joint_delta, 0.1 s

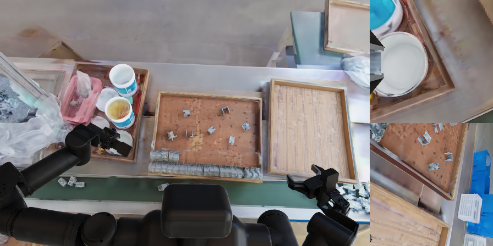R joints 35 -8 -53 -140 -6 43 69, 260 -419 215, 75 35 -56, 40 -92 -4, 107. L joints 108 96 82 -120 -17 15 -54, 374 351 118, 21 -3 -98, -87 44 -20, 30. Camera 47 19 1227, 36 2 -93, 5 -100 0

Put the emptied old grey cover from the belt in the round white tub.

L508547483568474476520470
